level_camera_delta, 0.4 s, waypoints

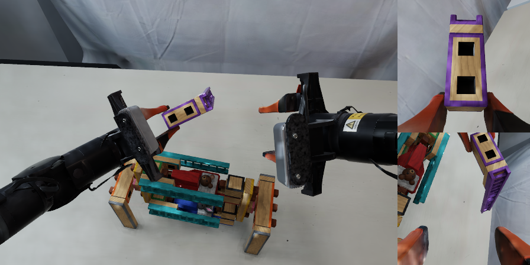R 110 399 266, -55 67 50, -7 -63 77, 56. L -59 465 336, 68 26 69, 43 61 -66, 31. Camera 758, 0 83 55, 100 0 0

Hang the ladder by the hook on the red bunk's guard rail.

R472526501503480495501 L534505443509535492469
